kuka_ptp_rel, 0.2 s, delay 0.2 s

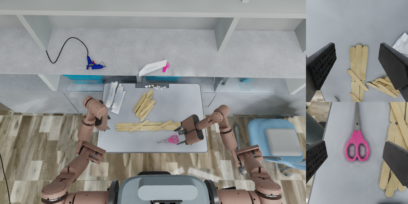R joints -62 76 70 -101 56 109 -60, 357 -131 68, -8 50 -86, 99 16 0, 78. L joints -123 -94 115 -106 -21 134 -130, 435 301 103, 0 -10 -99, 100 3 0, 59. Camera 27 51 1311, 42 -2 -91, -1 -100 2

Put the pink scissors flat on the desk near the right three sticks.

R: PTP_REL {A1 0.29, A2 -0.17, A3 0.29, A4 -0.02, A5 0.29, A6 0.23, A7 0.08}
R: GRIP(79.8)
L: GRIP(60.2)
